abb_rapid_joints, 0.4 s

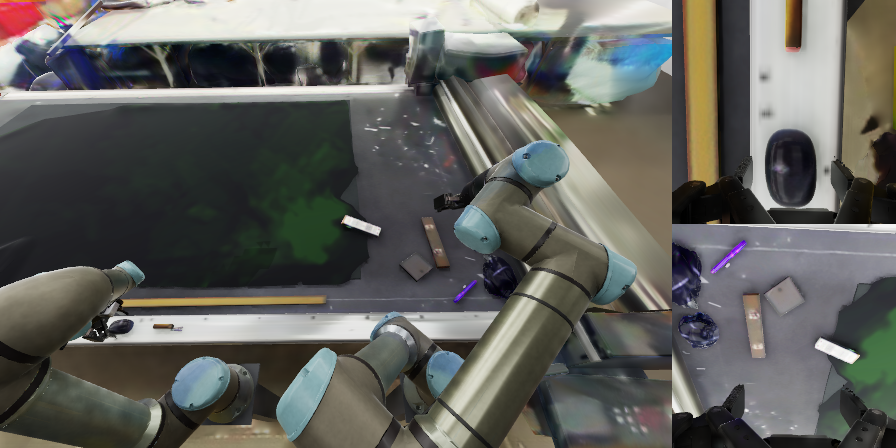R joints 45 -128 111 -95 -69 -42, 374 -356 423, 48 2 -88, -2 100 1, 88. L joints 139 -77 125 -138 -91 319, 205 732 31, 0 -1 -100, -100 1 0, 73. Camera -109 -38 974, 62 1 -78, -1 -100 -2
T_ROB_R: MoveAbsJ [44.8,-127.6,111.2,-94.6,-69.4,-41.6], vmax, fine, tool0;
T_ROB_R: g_MoveTo 87.6;
T_ROB_L: MoveAbsJ [138.6,-76.9,124.9,-138.4,-90.6,319.3], vmax, fine, tool0;
T_ROB_L: g_MoveTo 72.8;

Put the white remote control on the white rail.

T_ROB_L: MoveAbsJ [134.8,-84.0,116.1,-122.9,-90.3,315.6], vmax, fine, tool0;
T_ROB_L: g_MoveTo 87.3;
